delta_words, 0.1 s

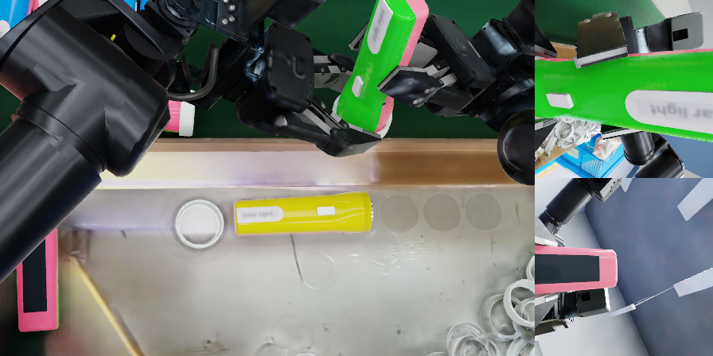R 204 558 239, -82 -54 -19, -40 29 87, 43. L 212 640 216, 93 32 -17, -8 -29 -95, 56. Camera 868, 18 96 22, 98 -19 0

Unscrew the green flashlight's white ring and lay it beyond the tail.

R up 6 away 5 tipaway 0 close 43 L right 3 down 4 near 3 cw 1 close 41
